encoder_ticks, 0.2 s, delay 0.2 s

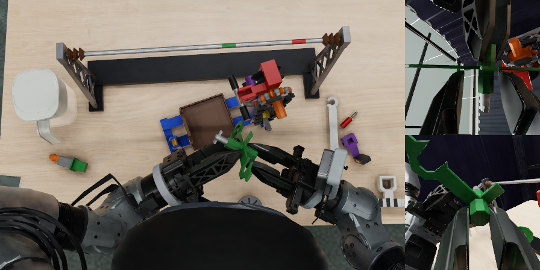R joints -12 -36 47 15 61 -46 57, 195 -44 216, 39 88 27, 90 -31 -29, 16. L joints -53 48 -113 -11 56 53 51, 202 -19 225, 46 -85 26, 53 3 -85, 32. Camera 109 20 821, 18 0 -98, 2 -100 0
1909,1638,2577,2222,2739,1528,2699,16,1450,2595,758,1918,2688,2648,2628,32

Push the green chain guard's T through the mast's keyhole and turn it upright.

1909,1638,2577,2222,2738,1528,2701,0,1475,2628,752,1920,2688,2647,2671,33
